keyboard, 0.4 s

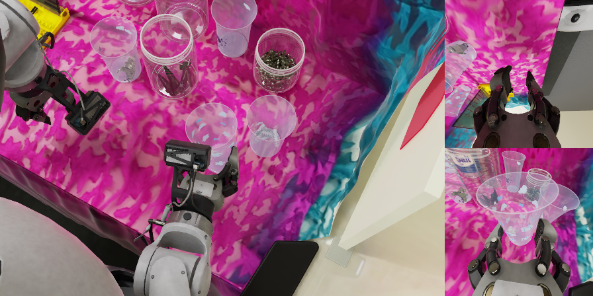R -10 851 284, 25 30 92, 97 -14 -22, 68. L -302 832 351, 0 100 0, -55 0 -83, 28. Camera 946, 0 95 32, 100 0 0

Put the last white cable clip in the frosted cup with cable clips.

R> d4 f32 w70 i5 e6 j4 x40 L> f1 s1
